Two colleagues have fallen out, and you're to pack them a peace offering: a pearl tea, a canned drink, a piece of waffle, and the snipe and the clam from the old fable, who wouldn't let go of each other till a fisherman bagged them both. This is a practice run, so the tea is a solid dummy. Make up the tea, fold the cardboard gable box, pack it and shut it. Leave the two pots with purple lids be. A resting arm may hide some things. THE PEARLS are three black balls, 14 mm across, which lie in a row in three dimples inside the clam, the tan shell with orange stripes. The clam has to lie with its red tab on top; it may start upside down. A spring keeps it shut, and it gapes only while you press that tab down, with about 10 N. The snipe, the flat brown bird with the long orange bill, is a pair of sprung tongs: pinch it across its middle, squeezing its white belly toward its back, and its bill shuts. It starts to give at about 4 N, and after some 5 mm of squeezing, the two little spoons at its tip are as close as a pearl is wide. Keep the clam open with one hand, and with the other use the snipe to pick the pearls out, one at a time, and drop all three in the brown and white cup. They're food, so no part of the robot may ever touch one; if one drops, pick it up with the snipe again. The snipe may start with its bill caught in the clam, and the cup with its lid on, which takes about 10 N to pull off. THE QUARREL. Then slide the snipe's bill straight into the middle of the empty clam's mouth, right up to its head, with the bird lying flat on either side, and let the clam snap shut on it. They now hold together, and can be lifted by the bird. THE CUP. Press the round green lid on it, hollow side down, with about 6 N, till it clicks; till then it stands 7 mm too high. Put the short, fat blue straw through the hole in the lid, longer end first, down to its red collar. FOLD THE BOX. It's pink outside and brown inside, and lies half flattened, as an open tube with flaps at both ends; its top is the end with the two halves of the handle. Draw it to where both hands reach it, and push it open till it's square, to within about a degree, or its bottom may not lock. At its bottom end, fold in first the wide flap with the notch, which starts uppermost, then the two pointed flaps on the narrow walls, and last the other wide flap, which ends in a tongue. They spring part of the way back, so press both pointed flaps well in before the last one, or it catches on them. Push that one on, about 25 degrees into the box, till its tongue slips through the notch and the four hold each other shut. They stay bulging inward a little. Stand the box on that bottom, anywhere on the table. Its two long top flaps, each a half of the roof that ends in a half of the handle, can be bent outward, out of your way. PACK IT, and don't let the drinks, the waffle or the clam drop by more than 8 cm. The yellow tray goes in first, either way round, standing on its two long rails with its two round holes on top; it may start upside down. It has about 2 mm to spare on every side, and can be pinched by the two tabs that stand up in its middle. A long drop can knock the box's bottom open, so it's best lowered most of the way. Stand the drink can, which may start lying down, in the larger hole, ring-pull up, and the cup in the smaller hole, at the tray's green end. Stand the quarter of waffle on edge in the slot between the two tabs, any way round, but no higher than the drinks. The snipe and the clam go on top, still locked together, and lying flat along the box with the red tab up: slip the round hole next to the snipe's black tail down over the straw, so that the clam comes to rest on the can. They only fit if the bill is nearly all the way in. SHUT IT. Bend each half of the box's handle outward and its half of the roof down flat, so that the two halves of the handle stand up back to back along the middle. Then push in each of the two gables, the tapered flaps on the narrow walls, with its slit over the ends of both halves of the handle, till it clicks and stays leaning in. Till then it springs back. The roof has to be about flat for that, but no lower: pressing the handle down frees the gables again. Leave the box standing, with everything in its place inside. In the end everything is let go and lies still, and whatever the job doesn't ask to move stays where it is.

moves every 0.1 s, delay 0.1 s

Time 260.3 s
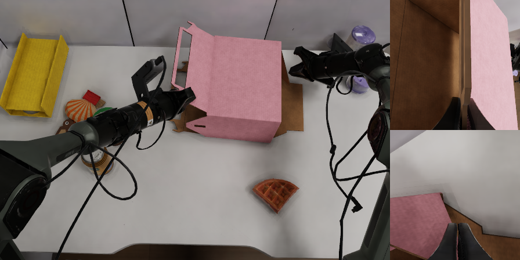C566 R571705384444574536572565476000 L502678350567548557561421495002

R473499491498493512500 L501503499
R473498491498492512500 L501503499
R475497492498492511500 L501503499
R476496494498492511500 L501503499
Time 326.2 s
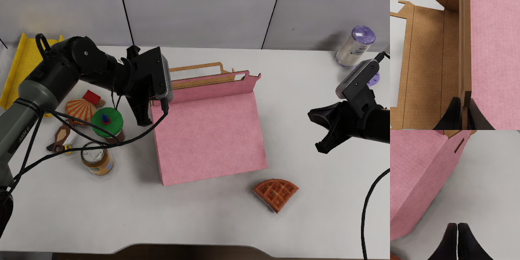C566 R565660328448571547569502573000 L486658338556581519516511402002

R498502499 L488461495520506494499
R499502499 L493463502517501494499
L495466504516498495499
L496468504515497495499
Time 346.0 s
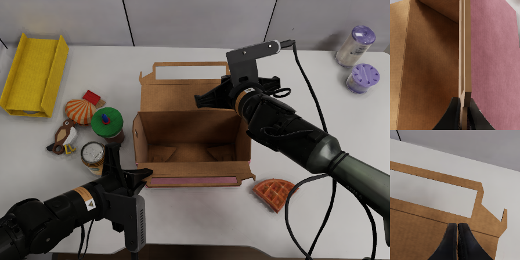C566 R519654344478566572596501528000 L481661298559559554502566425002

R501498502
R501499501
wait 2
R501499501
R501499501
hold
R503502486495499501500 L500500500500500500529
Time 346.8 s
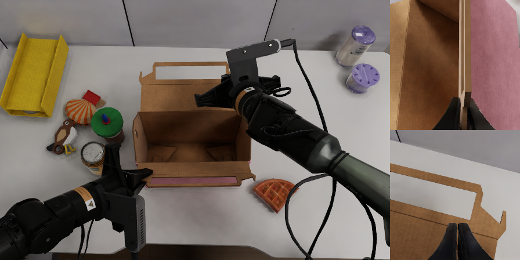C566 R519654345478566572596501528000 L481661298559559554502566425002

R506505471490500502500 L500500500500500500529
R508507464487500502500 L500500500500500500520
R507512458484500502500 L488500499
R504514454483498502500 L476501499499499501500
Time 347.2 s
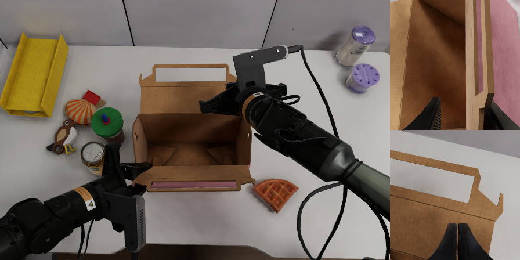C566 R522653337477571567596506527000 L480661298559559555502566425029

R502513456484497503500 L472500497
R500512454484496503500 L473498501497497499500
R498511453484495503500 L475496507495495497500
R498511455485495503500 L477495510494494497500
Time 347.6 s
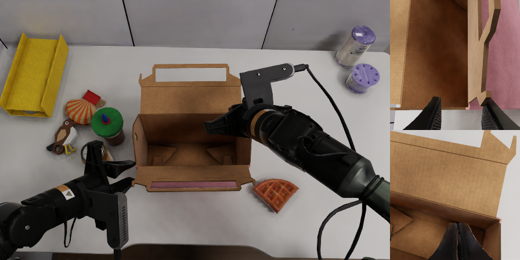C566 R522655324473579554595514528000 L471662299556562555503565424029

R497510454485494503500 L484492517494491495500
R496509453484493504500 L490489525493488494500
R496507456486493504500 L493489527494488494500
R497506470490495503500 L490492532491485493500
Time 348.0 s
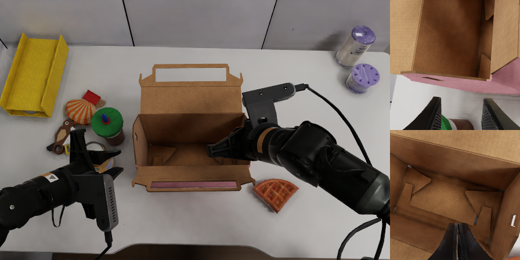C566 R522656312467585542593521531000 L465661304552563557511561422029

R498505483494497501500 L487494536490483493500
R498505492497499500500 L490495528492486494500
R499508488 L489496529492485494500
R499511482 L485498532492484494500
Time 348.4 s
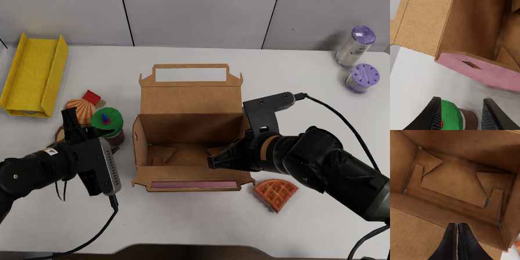C566 R522656306464586535591525532000 L461661315546567559528552419029

R500511484 L487497529494486495500
R499510485 L484498531494485494500
R498510484 L482499534494483494500
R498509486 L483498531495484495500
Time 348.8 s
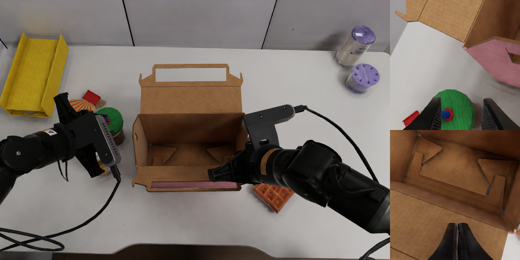C566 R522659300464587533591525532000 L457662324539570559544543421029

R498511486 L481499532495484494500
R498512485 L478500534495483494500
R498511487 L481500530496485494500
R498512489 L479501531496484494500
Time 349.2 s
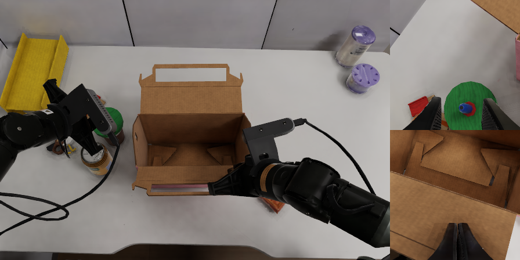C566 R522662296464587533591525532000 L451663333533573560557536426029

R498514491 L476503533495482494500
R498513492 L477502530496484494500
R498510495 L475504530496483494500
R498506497 L473505531497483494500
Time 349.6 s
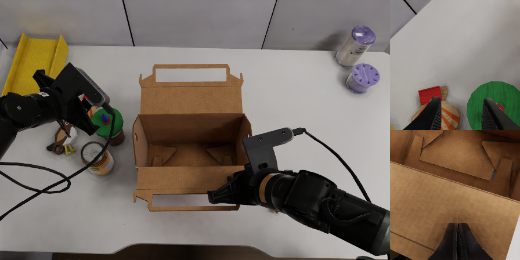C566 R522665293464587534591525532000 L445666342526576560571527435029

R498504498 L475504528497484494500
R498504497 L473506528497483494500
R498504497 L471507529497483494500
R498504497 L472507527498484494500
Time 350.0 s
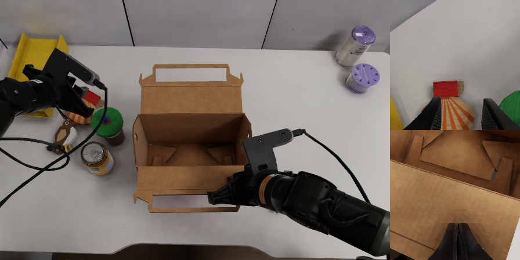C566 R522665293464587534591525532000 L436670351519578559583519448029

R499493498 L470508526498483494500
R499483498 L468509526498482494500
R499478498 L470508525499483495500
R498474497 L468510524499483495500
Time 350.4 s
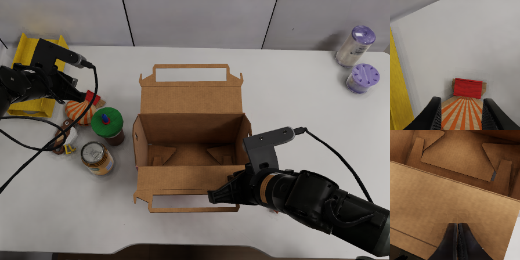C566 R522662293464587535591525532000 L427676359513580558592512463029

R499474496 L468510523499484495500
R499476496 L468510522499484495500
R499484496 L477505516500489496500
R498493496 L480503513501490497500
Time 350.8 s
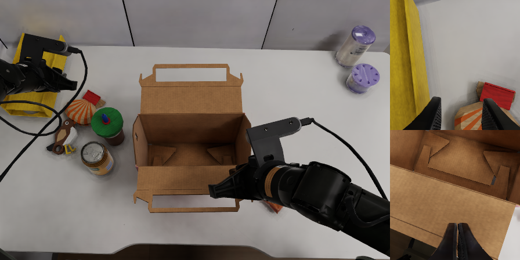C566 R522654293464586535591525532000 L418681365508582557597506478029

R498499496 L483502512501491497500
R498501496 L483502512501491497500
R498501496 L484501511501492497500
R497501497 L486500509501493498500
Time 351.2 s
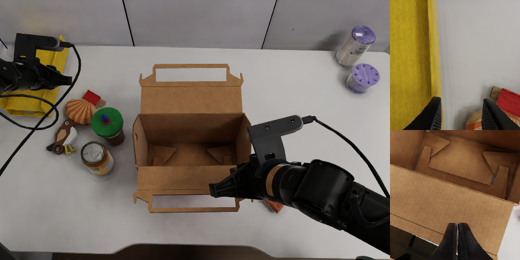C566 R522652293464587535592525532000 L413684367505583556599503486029

R497501497 L488498509502494499500
R498501497 L490498508502495499500
R497501497 L490497508502495499500
R498501497 L489497508502495499500
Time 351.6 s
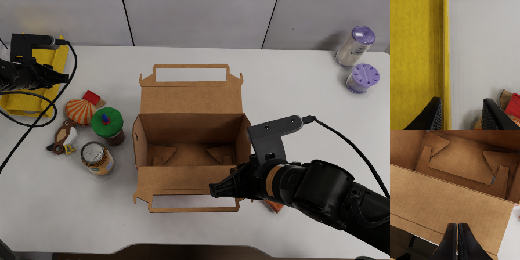C566 R522652293464587535591525532000 L410686369504583555600502491029

R498501497 L490496508502495499500
R498501497 L493495507502497499500
R498501497 L495494506502498499500
R497501497 L497493505
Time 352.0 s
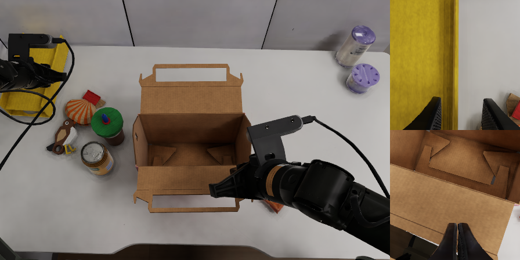C566 R522652293464587535591525532000 L408687370503583555600501494029

R498501497 L498493504
R498501498 L499494504
L499494504
L498494504
L499493504
L499494504
L499494504
L499494504
L499493504
L499493504
L499494503
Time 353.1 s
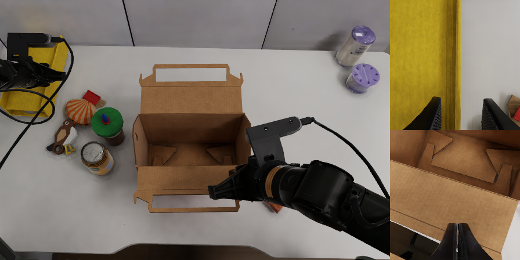C566 R522652292464587534591526532000 L408687370502583555600501494029

L499495503
L499495503
L499496502
L500497501
L500497501
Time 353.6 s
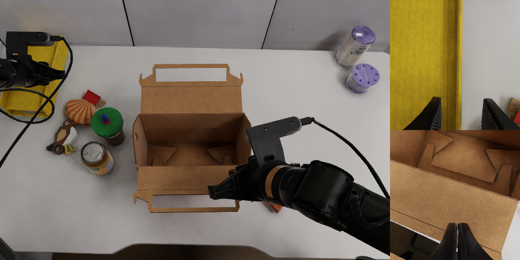C566 R521652292464587534591526532000 L407686371502583556600501495029

L500497501
L500497501
L500497501
L500497501
L500497501
L500498501
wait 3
L500508506
L500514511
L500518514
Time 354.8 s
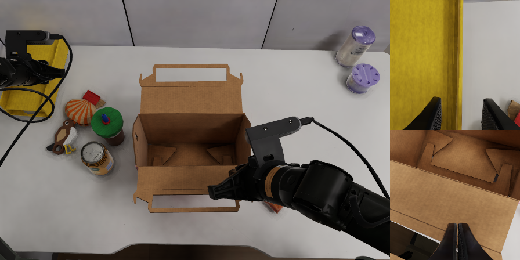C566 R521652292464587534591526532000 L407687372503583556600500495029

L500518514
L500515512
L501509509501500502500
L502507508
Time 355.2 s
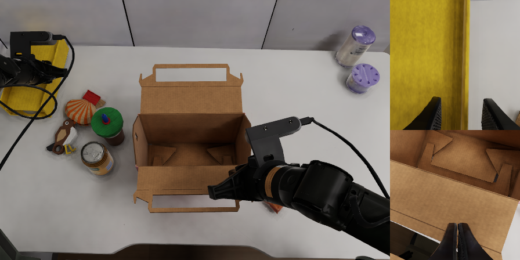C566 R521652292464587534591526532000 L406692375503583556600499497029

L503507508
L503508508
L502509507
L502509507
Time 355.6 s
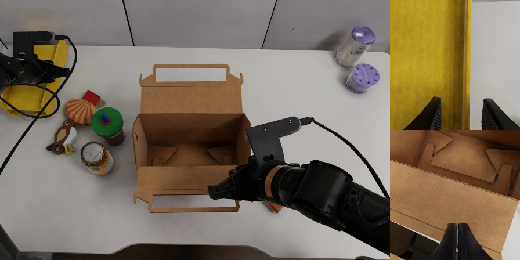C566 R521652292464587534591526532000 L407694377502583556600500497029

L503507506
L503504505
L503502504
L503501503
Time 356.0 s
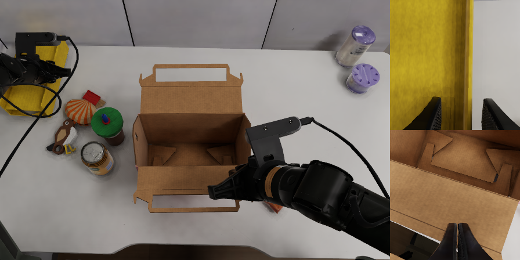C566 R521652292464587534591526532000 L406696378502583556600500497029

L503501503
L503501502
L503502502
L503502502
L503502502
L503502502
L503502502
L503502502
L503502502
L503502502
L502501501
hold
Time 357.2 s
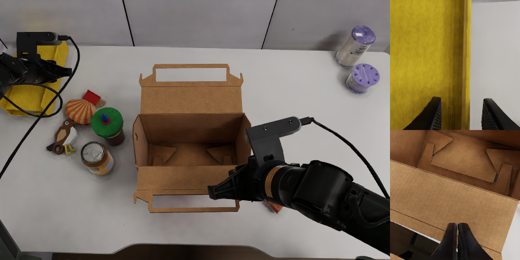C566 R521652292464587534591526532000 L407696379502583556600501496029

hold
hold
R499500498494503503514 L500501500500501501471
R497500495488507506508 L500501500500501501471
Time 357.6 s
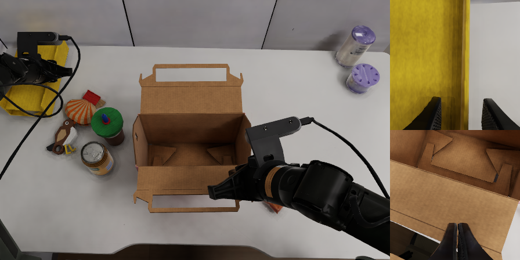C566 R521652292463587533591526532002 L407696379502583556600501496023

R495499493484510509510 L501485500500500501484
R494499492482511509500 L503471499501500500500
R497499494487508506500 L503471499
R497499495489507506508 L509462500506498500500
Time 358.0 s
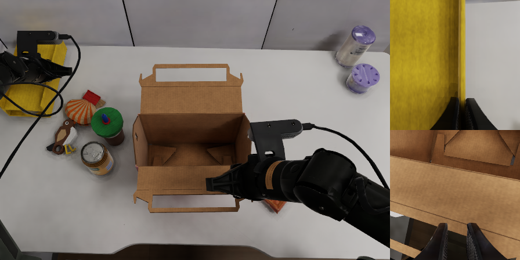C566 R519652290458587524590539518013 L407694378501583556600501496005

R497498496489507506507 L516457500510496499496
R496497496488508507500 L521454498512494499496
R494495496487508507508 L524455496513494498496
R494494496488508507508 L524456495514494498496
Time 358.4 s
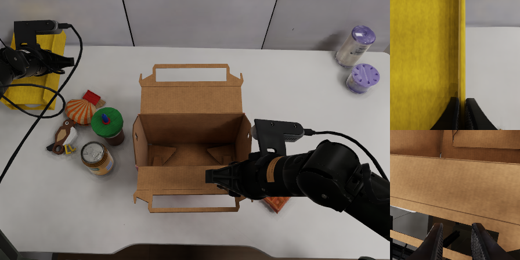C566 R517650289453586517588547506021 L413683378500578563600500501005

R494494496488508507500 L524456494515494497496
R497496497491505505500 L516467496512496498496
R496495498491505506507 L516467495512497497496
R495494499491506506507 L518465492513497496496
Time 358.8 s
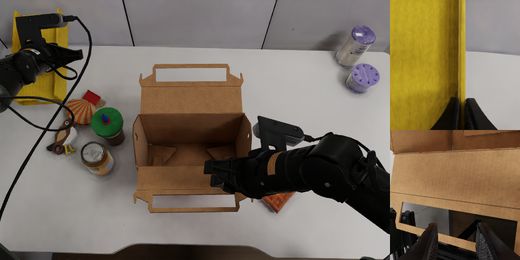C566 R515648288447584511584554494029 L420672377498569572600497506005

R494492498489506507500 L523459490515497495496
R496494499492505505500 L518466493512498496496
R495493499491505506508 L518466491512499496496
R494491499491505507508 L520466488513499494496
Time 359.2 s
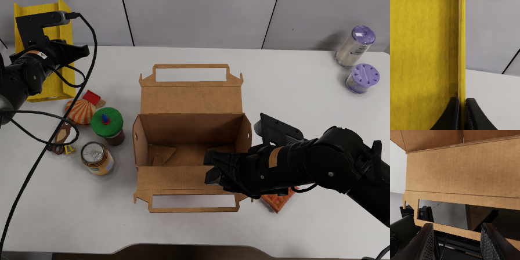C566 R513646288442581507579559484035 L427663375499560580599491508005

R493489500489506509500 L525462485514500492496
R496492499492505506500 L518469490511500494496
R495491500492505507508 L518468488512500493496
R494488501491505508508 L520467484513500492496
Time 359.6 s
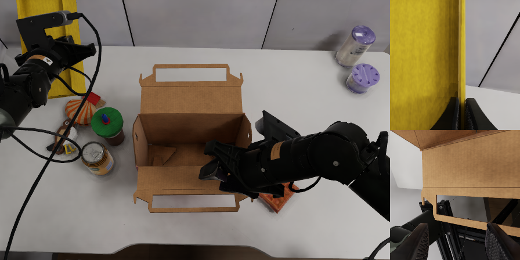C566 R511643288436577504574563474041 L433655372503552586599484506005

R493486502489506509500 L523464481514501490496
R493483502489506510508 L525462479514502489496
R493482503488506511508 L525462477515503488496
R493482503489506511500 L524465477514505489496
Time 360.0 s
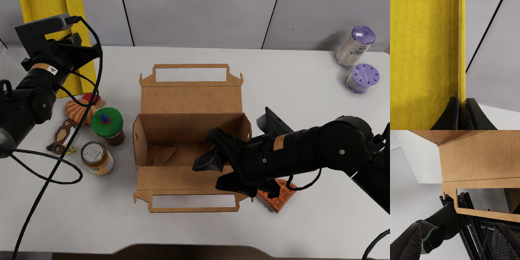C566 R508638289428570501564567462054 L441645366509539592596472502005

R493481504489506511508 L524466475514506488496
R493479505489506511507 L524466473513506487496
R494480506489506511500 L523468473512506488496
R494475508488506513508 L525466468513507487496
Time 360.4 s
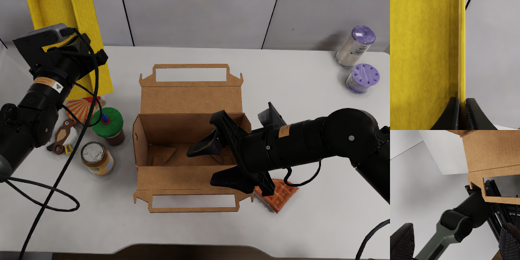C566 R506632291420560499553569451062 L449636358519526595591460493005

R494471510487507516508 L527464463514509485496
R495468511488507517512 L527465461514510484496
R497468511489507516508 L525467462513511484496
R498473509491505513500 L520473468510509487496
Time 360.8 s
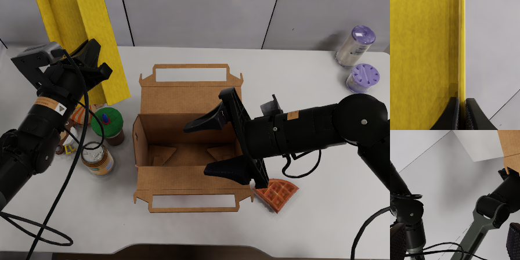C566 R504623295411546501536570438075 L458627348530510595582447480005

R499472510491505514508 L518476466509510487496
R500470512490505515508 L518477463509511487496
R501473511491504513500 L515480467508510488496
R501482506494502509500 L515479465508511488496
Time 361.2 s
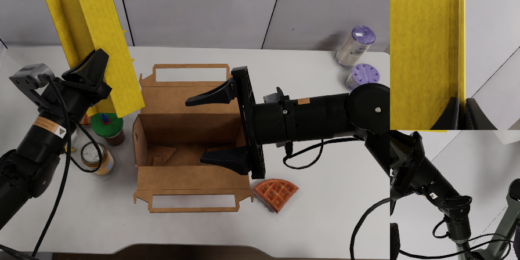C566 R503615299406534503523569431084 L463621339539499592573439469005

R501492501497500504500 L515480462508512487496
R501497499 L512482465507511489496
L512483463507512488496
L513483460506513488496
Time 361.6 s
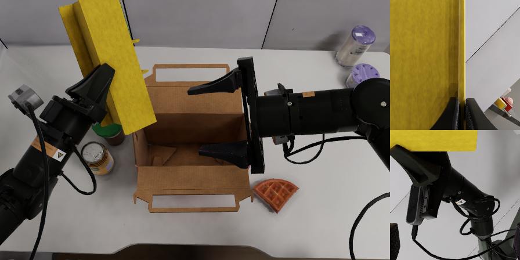C566 R504611301404528504517567428084 L469615327549486586558431456005

L511485465506511489496
L510486463505513489496
L509487460505514488496
L507489464504512490496
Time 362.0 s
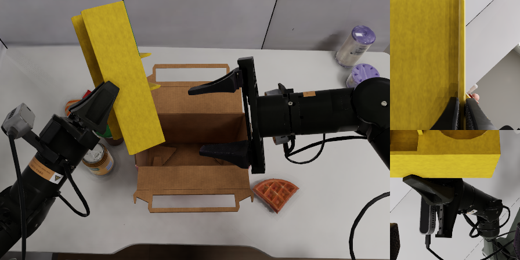C566 R504611301404528503517567428084 L472612318556477579545428447005

L507490463504513490496
L504491465504512490496
L504492465504513490496
L503493474503509493496
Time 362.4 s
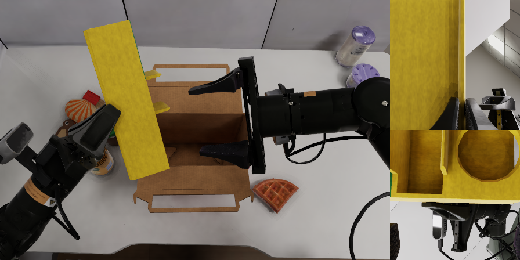C566 R504611300404527503517567427084 L475609305565467569526425440005

L502494478503508495496
L501495480503507495496
L501496481502507495496
L500497483502506496496
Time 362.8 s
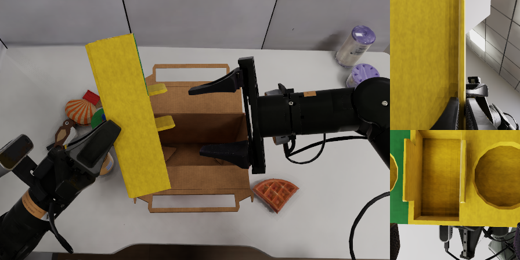C566 R504611300404527503517567427084 L476608299568462562516424437005

L500497485502505496496
L500497485502504497496
L500497486502504497496
L499496487502504497496
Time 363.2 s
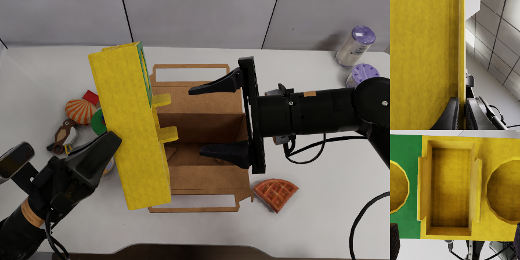C566 R504611300404527503517567427084 L476607295571460558510425435005

L498497490501503497496
L498498492501502497496
L499498494
L498498496
